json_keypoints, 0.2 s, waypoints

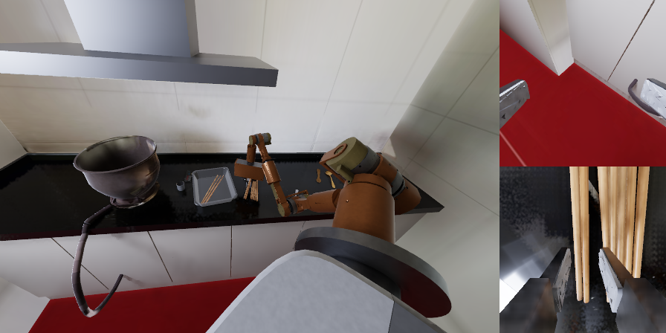R 556 -580 35, 0 0 -100, -86 -51 1, 21. L 667 448 -89, 76 -2 -65, 1 -100 3, 84. Base. Head -47 38. Camera 101 -41 681, 52 -61 -59, -72 -69 7
{"right": {"points": [556.6, -579.4, 155.3, 573.8, -569.5, 35.2, 538.6, -590.4, 35.4]}, "left": {"points": [576.3, 449.7, -10.6, 667.8, 395.9, -87.0, 667.0, 499.7, -90.4]}, "base": [0.0, 0.0, 0.000], "head": [-0.816, 0.660]}

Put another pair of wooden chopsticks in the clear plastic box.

{"right": {"points": [561.1, -574.8, 154.6, 579.1, -564.5, 34.7, 544.4, -585.5, 34.5]}, "left": {"points": [576.1, 450.0, -10.6, 667.7, 396.2, -86.9, 666.8, 500.0, -90.3]}, "head": [-0.815, 0.660]}
